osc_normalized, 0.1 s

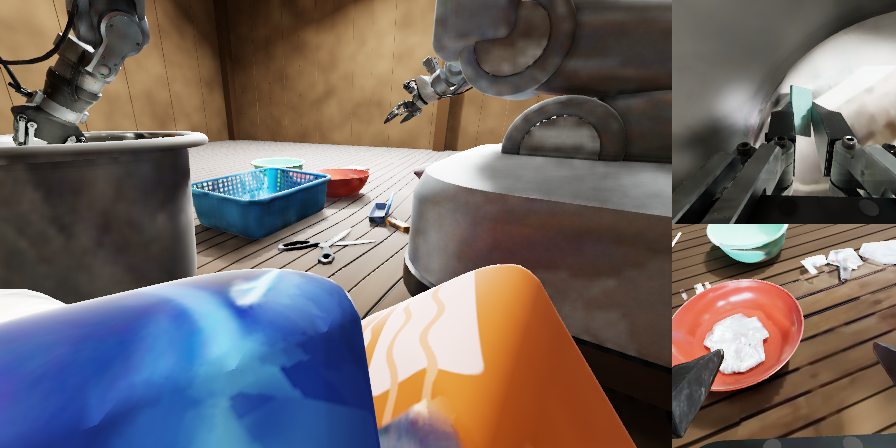R 382 -437 292, 80 -15 -58, -19 -98 -1, 101. L 570 568 226, 38 48 -79, 12 -87 -48, 13. Camera -153 670 330, 55 -76 -35, -81 -59 0

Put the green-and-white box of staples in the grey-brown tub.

[0.000, 0.000, 0.000, 0.000, 0.000, 0.000, -1.00, 0.000, -0.002, 0.002, 0.000, 0.000, 0.000, 0.81]
